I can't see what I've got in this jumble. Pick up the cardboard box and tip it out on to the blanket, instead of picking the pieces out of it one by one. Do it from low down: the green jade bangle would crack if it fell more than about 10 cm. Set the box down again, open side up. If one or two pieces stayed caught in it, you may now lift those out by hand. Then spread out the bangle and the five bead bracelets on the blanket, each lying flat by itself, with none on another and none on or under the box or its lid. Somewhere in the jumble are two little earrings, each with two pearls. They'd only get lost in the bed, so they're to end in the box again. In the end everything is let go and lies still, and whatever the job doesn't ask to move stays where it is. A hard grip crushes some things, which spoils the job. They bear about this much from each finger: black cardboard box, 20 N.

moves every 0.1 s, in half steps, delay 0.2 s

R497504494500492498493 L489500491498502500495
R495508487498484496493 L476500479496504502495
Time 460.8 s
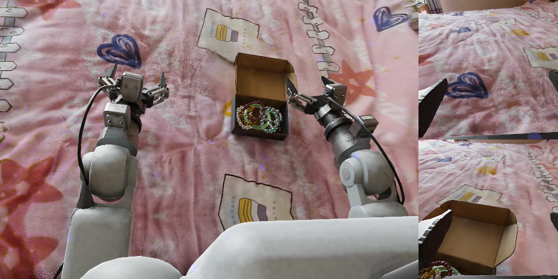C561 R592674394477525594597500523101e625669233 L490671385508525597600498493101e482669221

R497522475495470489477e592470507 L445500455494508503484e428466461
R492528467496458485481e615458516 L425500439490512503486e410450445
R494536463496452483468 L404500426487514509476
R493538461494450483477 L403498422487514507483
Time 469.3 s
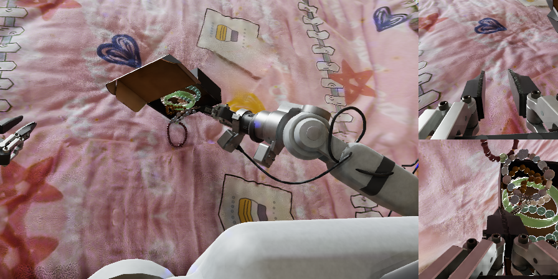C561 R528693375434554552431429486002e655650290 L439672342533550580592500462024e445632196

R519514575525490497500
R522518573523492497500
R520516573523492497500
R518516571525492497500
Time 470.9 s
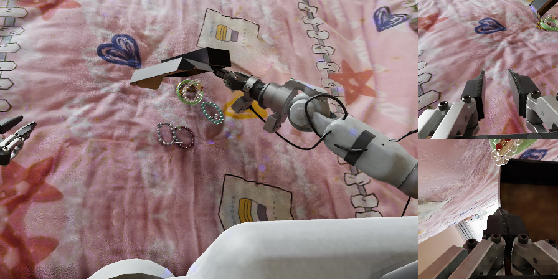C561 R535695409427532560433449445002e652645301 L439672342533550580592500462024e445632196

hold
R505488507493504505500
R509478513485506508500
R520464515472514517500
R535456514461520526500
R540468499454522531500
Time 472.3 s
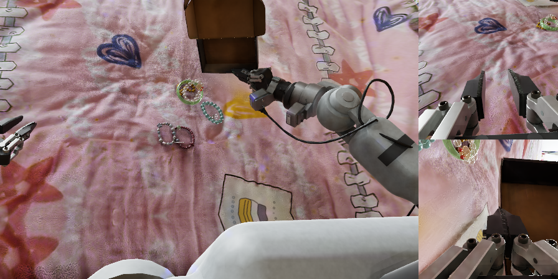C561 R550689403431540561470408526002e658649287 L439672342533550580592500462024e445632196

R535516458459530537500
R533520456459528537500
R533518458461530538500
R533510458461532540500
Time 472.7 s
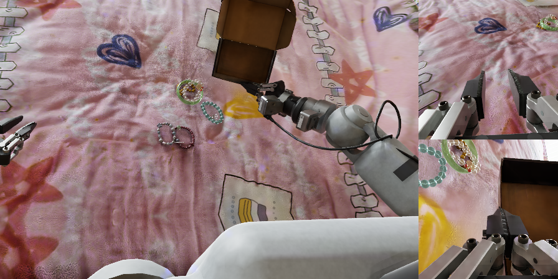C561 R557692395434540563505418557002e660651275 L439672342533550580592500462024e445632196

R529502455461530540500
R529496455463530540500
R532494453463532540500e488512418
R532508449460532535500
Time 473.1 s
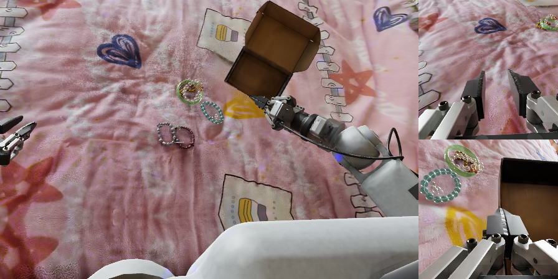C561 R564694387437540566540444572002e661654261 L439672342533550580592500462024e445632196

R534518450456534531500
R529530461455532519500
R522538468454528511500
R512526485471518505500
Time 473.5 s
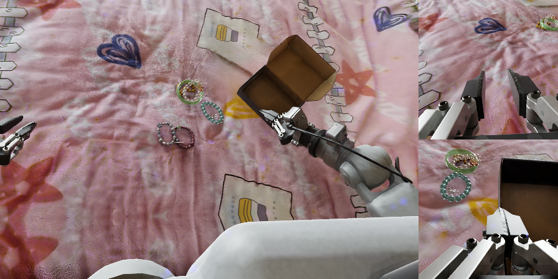C561 R570698377443547567567480571002e658656248 L439672342533550580592500462024e445632196

R505516495486510500500
R500516498494504499500
R498512502e509494509
R500510500500500500517e515490510
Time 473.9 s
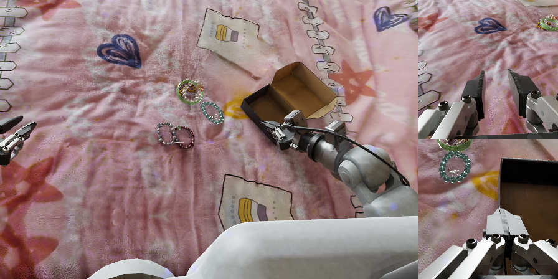C561 R573704374450559564576494565002e654658245 L439672342533550580592500462024e445632196

R502508498498500500517
R502502500500500500512
hold
hold
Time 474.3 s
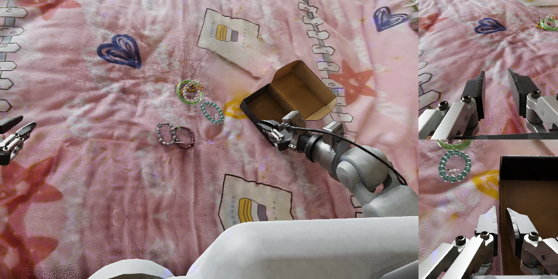C561 R572705374450559564576495565015e655658246 L439672342533550580592500462024e445632196

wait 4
R502484496500502504500 L518506502496496500500
R503466492501502506500 L534512506492494501500
R511440489503504510507 L577524513484488502500
R518424486504506515507 L605534518477482503500
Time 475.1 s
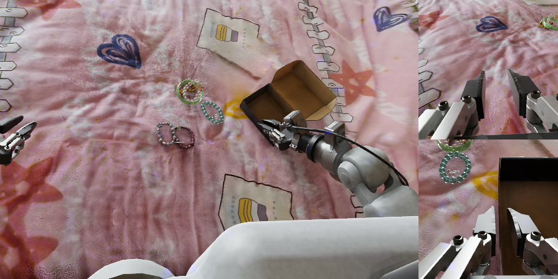C561 R573704374449558564577496564017e656657245 L440673342531552580593500464024e446633196

R539416478507486513505e568440486 L634534524477484503500e501526524
R554416472509466509500e602406506 L638532526477482503500e440480551
R562442485508472501500 L642534525474482501500
R544468489504484500500 L645546517469482504500e386462650
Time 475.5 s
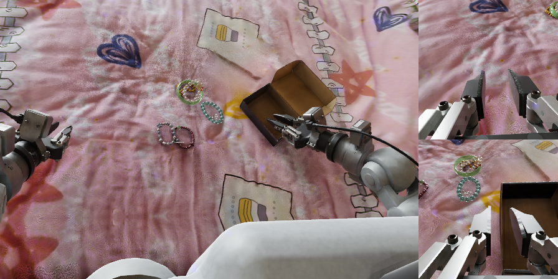C561 R577688370439550562572502569024e663650241 L458681346517565574598497480024e445636200

R519488492500492500500 L651556514465480506500e417508694
R508498499 L660560513461478507500e465558725
L659558515461478509500e523598734
L661554519463480510500e582626727
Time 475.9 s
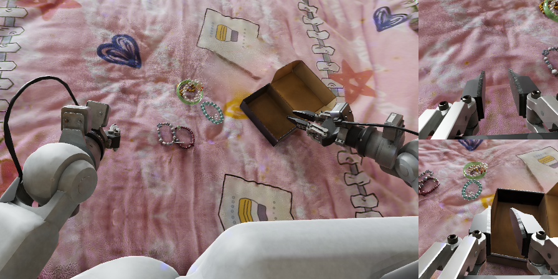C561 R584682368433548556564500577024e672640243 L479688352507576565600494495024e432634221

L637540518471488509500e585598685
L605520518481494508500e568558639
L550502516496500504500
L509500507
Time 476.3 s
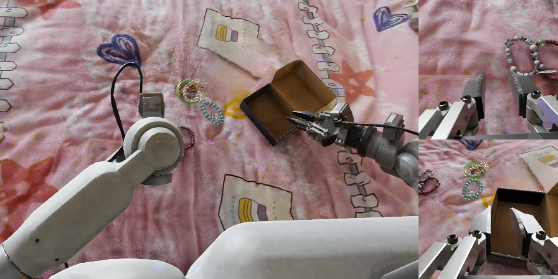C561 R584682368433548556564500577024e672640243 L502697354496588548600499510024e440650252

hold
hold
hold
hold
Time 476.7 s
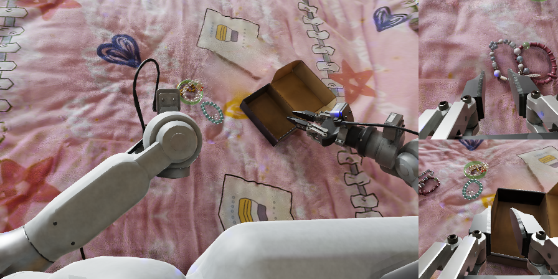C561 R584682368433548556564500577024e672640243 L506697355496588547600500509024e443652259

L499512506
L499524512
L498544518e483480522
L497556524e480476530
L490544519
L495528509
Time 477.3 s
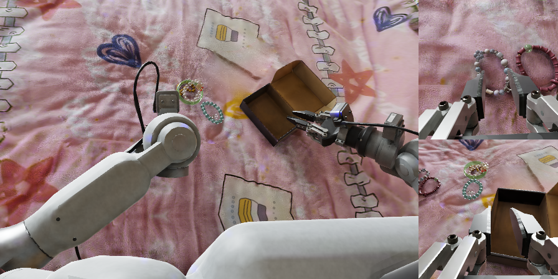C561 R584682368433548556564500577024e672640243 L506703358496588547600499510024e442651261

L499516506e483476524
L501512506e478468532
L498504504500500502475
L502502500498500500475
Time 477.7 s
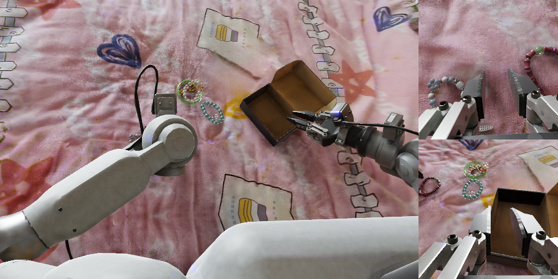C561 R584682368433548556564500577024e672640243 L506709360496588547600499510024e440648264

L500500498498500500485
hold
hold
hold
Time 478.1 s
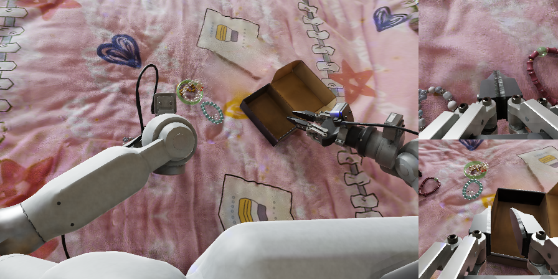C561 R584682368433548556564500577024e672640243 L505709361495588547599500510000e438645266

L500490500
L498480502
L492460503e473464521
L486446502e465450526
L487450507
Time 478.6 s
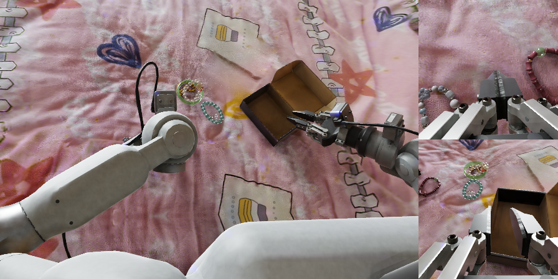C561 R584682368433548556564500577024e672640243 L505708360495589546600500510000e438645267

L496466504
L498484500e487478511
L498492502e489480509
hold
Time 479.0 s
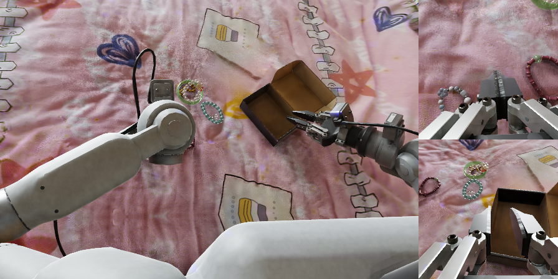C561 R584682368433548556564500577024e672640243 L503699361495589546599500510000e433638270

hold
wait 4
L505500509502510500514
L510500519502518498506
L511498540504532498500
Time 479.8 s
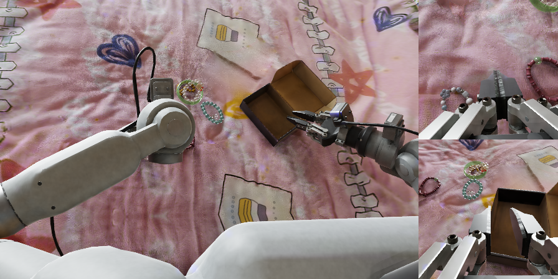C561 R584682368433548556564500577024e672640243 L503699361496588547600500508001e432635272

L515496556504546498500e473440527
L515496562504550500500e473432537
L510496568506552501505
L514498566506552499507
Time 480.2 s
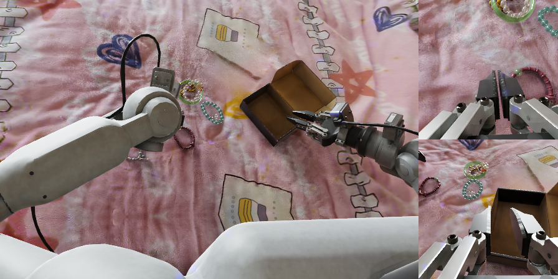C561 R584682368433548556564500577024e672640243 L509698369513587548598496480003e429628275

L506500567506552503506
L508500569506552503506
L510500570506552501500
L512498570504550498505e531446576
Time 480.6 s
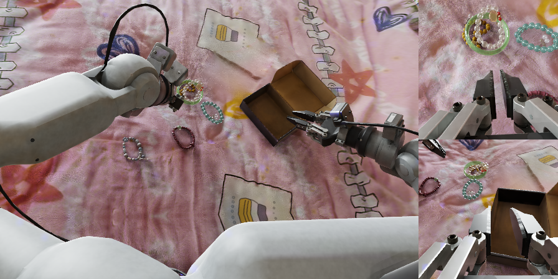C561 R584682368433548556564500577024e672640243 L516697381534584542582496442008e427613286

L512500572504550498500e544448586
L507498575508550503505
L503500573508548503500
L501500557504534500500
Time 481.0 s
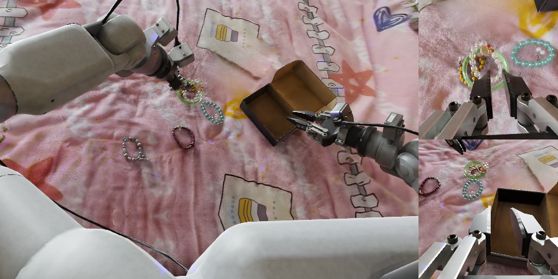C561 R584682368433548556564500577024e672640243 L522696393551581528552497415013e434605300

L495504546502520502500
L493506523502508502500
L495502511
L494502503
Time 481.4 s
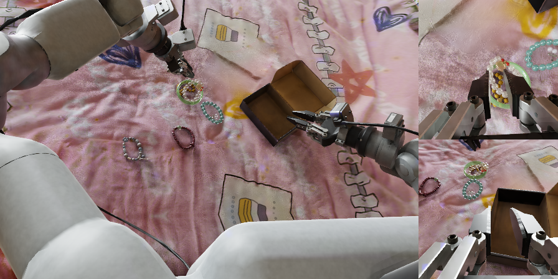C561 R584682368433548556564500577024e672640243 L524695401556581518531499405015e444603311

L496502504
L496502504
hold
hold
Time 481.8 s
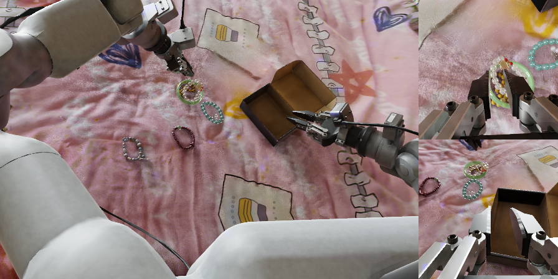C561 R584682368433548556564500577024e672640243 L523696402556581518530500405015e444603312

hold
L506512503
L511524505
L521544507
L525556509
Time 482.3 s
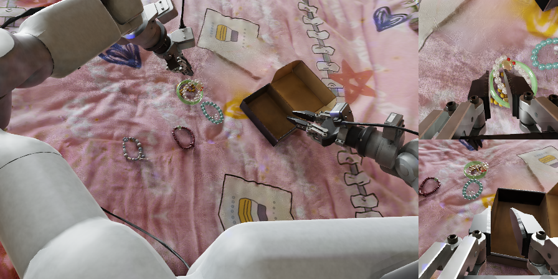C561 R584682368433548556564500577024e672640243 L524697403556581518531501405015e445604312

L520544504
L510526501
L506514503
L508512501
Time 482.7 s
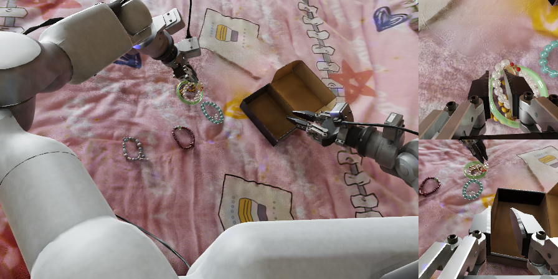C561 R584682368433548556564500577024e672640243 L528705404556581518530500405015e450608315

L506508501500502500484
L502504500500500500484
L500502498498500500491
L500502498498500500493
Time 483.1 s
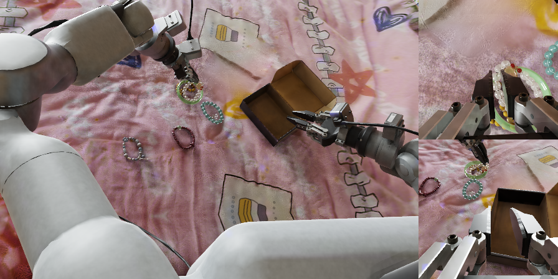C561 R584682368433548556564500577024e672640243 L529707405556581518530501405008e452609316

L500502498500500500493
L502500498500500500493
L500492498
L496482500
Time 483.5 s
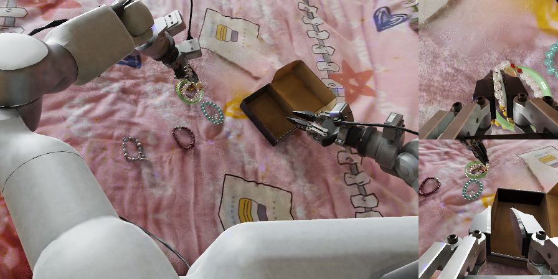C561 R584682368433548556564500577024e672640243 L529707405556581518530501405008e452609316

L492460503
L489444507
L493448507
L497462506e489494493
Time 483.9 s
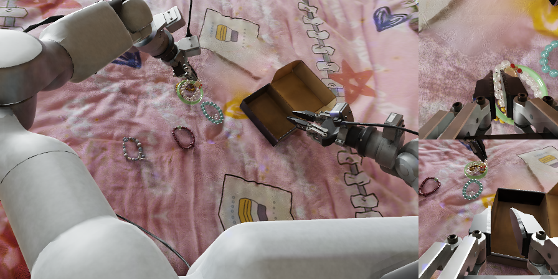C561 R584682368433548556564500577024e672640243 L527703405555581517530500405008e450607315

L500482502e495502495
L502492502
hold
hold
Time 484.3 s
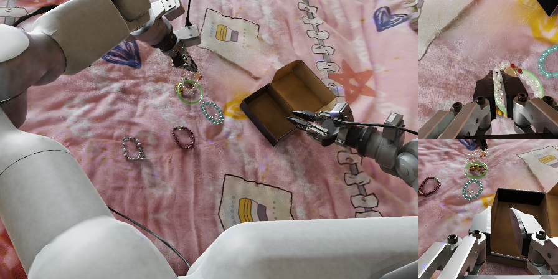C561 R584682368433548556564500577024e672640243 L526697406555581518530501405008e448605314

L485500508500494498493
L468500516500490498493
L429502538500478500493
L401504557500468500493
L382508565500462502493
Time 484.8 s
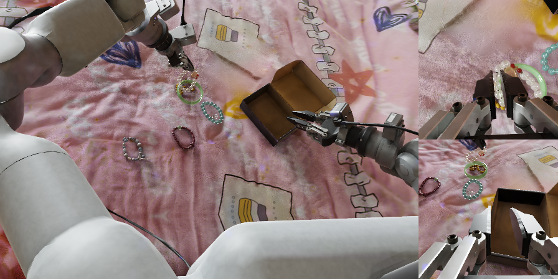C561 R584682368433548556564500577024e672640243 L522697408555581520535500406008e447605313

L382510565500460502493
L414526548502466500493
L442548531502474500493e505540491
L466562514498480500493e511546493
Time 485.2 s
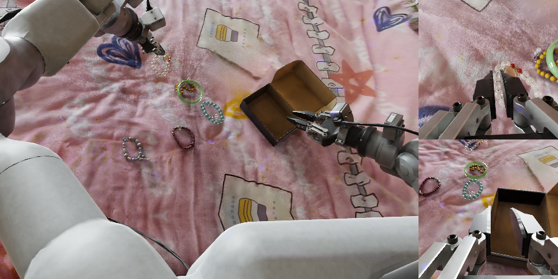C561 R584682368433548556564500577024e672640243 L501699420548581534557500418008e445607311

L478560512498482500493
L489540507500490500493
L496526502
L496518500500498500515
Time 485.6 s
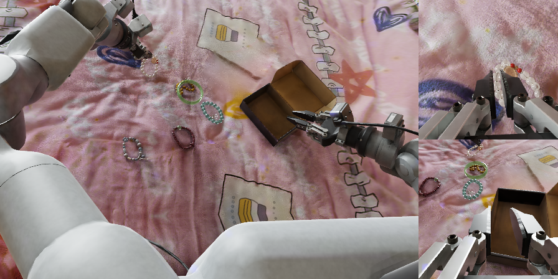C561 R584682368433548556564500577024e672640243 L494709423543581540568500427008e446614310

L496514498500498502515
L496508498500500502512
hold
hold
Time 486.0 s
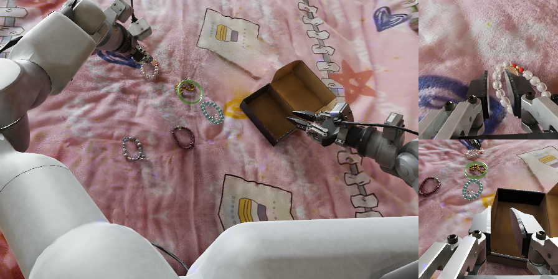C561 R584682368433548556564500577024e672640243 L494712423543581541569500428019e447616310

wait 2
L493484495
L487472488
L497458473500498500500
L515452459500496498500
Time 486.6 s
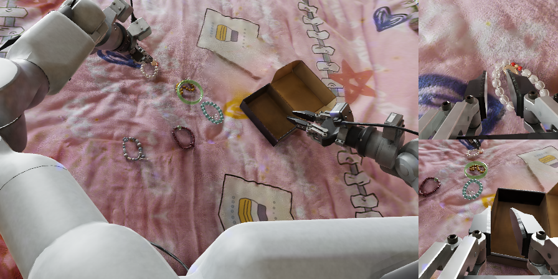C561 R584682368433548556564500577024e672640243 L493710423542581540569500427021e445615308

L560458439500494498500
L592470422500490498500
L613478411500494496500
L607482410498494496500
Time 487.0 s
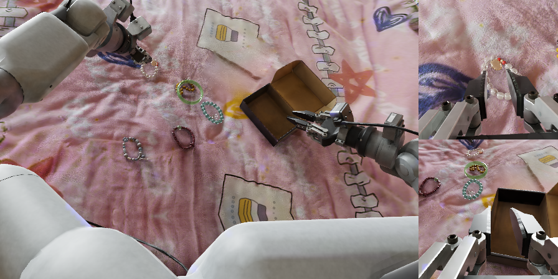C561 R584682368433548556564500577024e672640243 L496702415538581544574501433021e436612301

L576484435
L556488456500498498500e492484497
L520494480e495478505
L507500489
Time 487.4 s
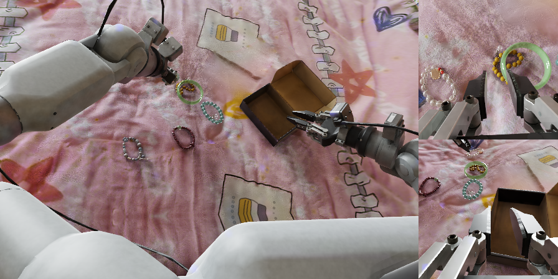C561 R584682368433548556564500577024e672640243 L513699401538581545577500436021e432615294

hold
hold
hold
hold
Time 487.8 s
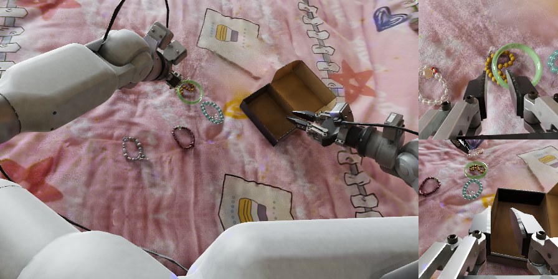C561 R584682368433548556564500577024e672640243 L515699399537581546577500437021e432613295

L504510504
L507522511
L512542518
L514558520e528504536
L511548513e523494531
L499530508
